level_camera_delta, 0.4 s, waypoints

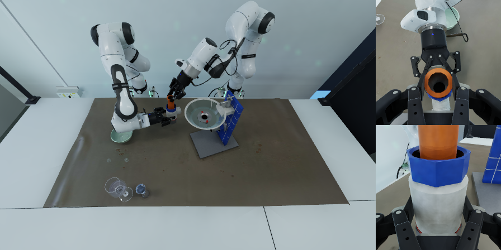R -87 737 622, 86 20 47, 47 0 -88, 66. L -84 597 623, -58 78 -24, -37 2 93, 44. Camera 878, 2 81 59, 100 -2 0

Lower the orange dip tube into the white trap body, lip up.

R500500500500500500460 L500509500500500500460
